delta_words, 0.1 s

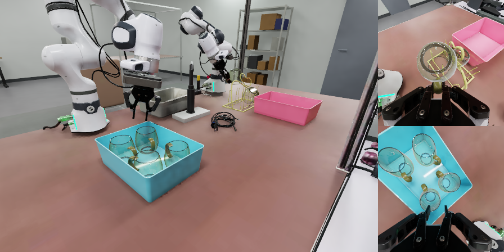R -188 274 707, -19 98 -7, -97 -20 -15, 44. L 280 261 1375, 55 83 13, 18 3 -98, 17. Camera 429, 0 40 91, 100 -1 0

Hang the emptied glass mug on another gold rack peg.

R left 7 down 13 near 1 tipaway 2 ccw 2 tipleft 3 open 1 L up 1 away 1 tipaway 0 close 17
